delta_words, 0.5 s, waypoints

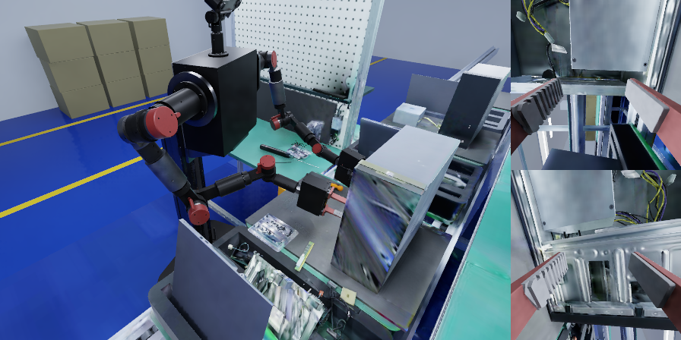R 298 627 685, 86 12 -50, 2 -98 -20, 65. L 453 640 851, 58 4 -81, -7 100 0, 66. Base. Camera 857, 0 56 83, 100 0 0

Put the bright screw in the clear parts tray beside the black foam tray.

R left 45 up 1 near 36 tipaway 26 cw 6 tipleft 5 close 1 L left 39 up 2 away 9 tipaway 8 cw 2 tipleft 23 close 9 B500500500
